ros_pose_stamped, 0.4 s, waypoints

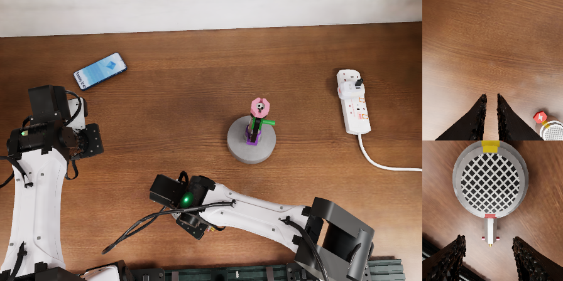R 150 54 60, 1 1 -100, 78 -63 0, 50. L 314 307 177, 33 5 -94, 18 -98 1, 15. Camera 33 24 906, 35 0 -94, -4 -100 -1
right_pose: {position: {x: 0.1500, y: 0.0540, z: 0.0601}, orientation: {x: -0.903, y: -0.430, z: -0.007, w: 0.005}}
right_gripper: {position: 0.0500}
left_pose: {position: {x: 0.3139, y: 0.3067, z: 0.1769}, orientation: {x: -0.981, y: -0.088, z: -0.170, w: 0.011}}
left_gripper: {position: 0.0149}

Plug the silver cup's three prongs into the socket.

right_pose: {position: {x: 0.1499, y: 0.0531, z: 0.0346}, orientation: {x: -0.903, y: -0.430, z: 0.004, w: -0.001}}
right_gripper: {position: 0.0503}
left_pose: {position: {x: 0.3142, y: 0.3065, z: 0.1769}, orientation: {x: -0.981, y: -0.088, z: -0.170, w: 0.011}}
left_gripper: {position: 0.0136}
